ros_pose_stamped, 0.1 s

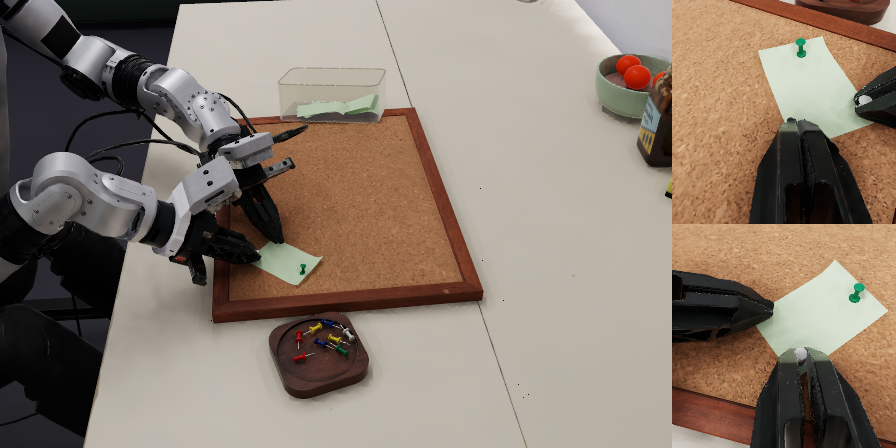R 326 -122 29, 78 21 -60, 26 -96 1, 5. L 355 -87 22, 45 -74 -51, -86 -51 -2, 0. Camera 379 -729 571, 6 77 -64, 100 -8 -1
right_pose: {position: {x: 0.3259, y: -0.1225, z: 0.0287}, orientation: {x: -0.885, y: -0.120, z: -0.446, w: 0.056}}
right_gripper: {position: 0.0051}
left_pose: {position: {x: 0.3549, y: -0.0868, z: 0.0224}, orientation: {x: 0.751, y: -0.435, z: 0.435, w: 0.239}}
left_gripper: {position: 0.0000}

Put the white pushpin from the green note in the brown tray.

right_pose: {position: {x: 0.3273, y: -0.1226, z: 0.0444}, orientation: {x: -0.880, y: -0.120, z: -0.456, w: 0.055}}
right_gripper: {position: 0.0000}
left_pose: {position: {x: 0.3529, y: -0.0859, z: 0.0186}, orientation: {x: 0.760, y: -0.434, z: 0.420, w: 0.240}}
